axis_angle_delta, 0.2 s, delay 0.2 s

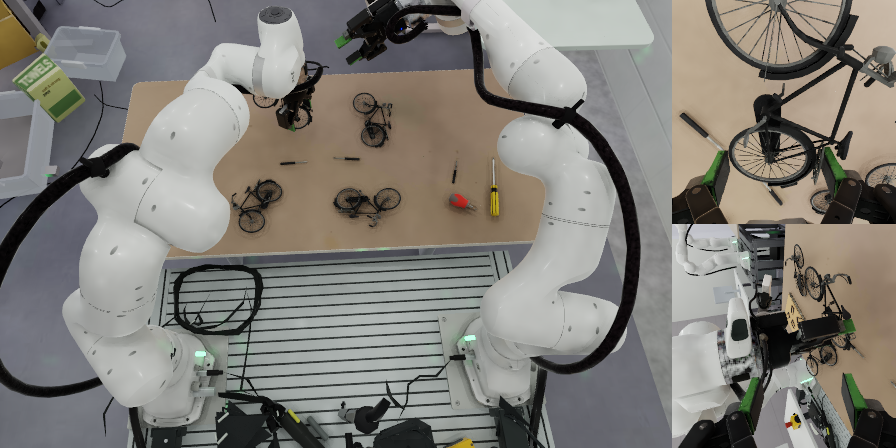R 683 -56 241, -29 86 -42, 17 -39 -90, 68. L 606 70 88, 3 -7 -100, 84 -54 6, 76. Camera -143 4 1028, 41 -2 -91, -5 -100 0

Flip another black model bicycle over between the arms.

right position: -1.0 2.7 -1.9; rotation: 0.56 0.78 -0.28 9.5; gripper: 1.6
left position: -1.3 -0.1 3.5; rotation: -0.90 -0.40 -0.13 28.2; gripper: 3.6
